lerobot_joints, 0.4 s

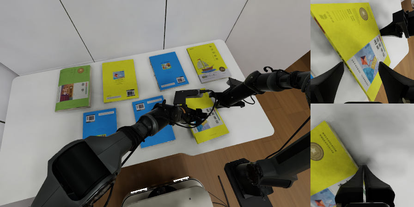R joints -20 110 -47 27 33 -17, 290 -341 13, 8 24 -97, -41 -88 -25, 0. L joints -55 130 -89 -31 23 -11, 254 -184 73, 11 -58 -81, -38 -78 50, 70. Camera 93 9 664, 39 -9 -92, -23 -97 0
{"right_j1.pos": -20.4, "right_j2.pos": 110.3, "right_j3.pos": -47.2, "right_j4.pos": 27.3, "right_j5.pos": 32.8, "right_j6.pos": -16.7, "right_grip.pos": 0, "left_j1.pos": -55.5, "left_j2.pos": 130.5, "left_j3.pos": -88.8, "left_j4.pos": -30.6, "left_j5.pos": 22.5, "left_j6.pos": -11.2, "left_grip.pos": 70}

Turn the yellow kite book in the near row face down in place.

{"right_j1.pos": -19.0, "right_j2.pos": 110.5, "right_j3.pos": -46.4, "right_j4.pos": 28.3, "right_j5.pos": 35.2, "right_j6.pos": -16.7, "right_grip.pos": 0, "left_j1.pos": -66.6, "left_j2.pos": 127.3, "left_j3.pos": -69.5, "left_j4.pos": -29.5, "left_j5.pos": -24.3, "left_j6.pos": -2.7, "left_grip.pos": 70}
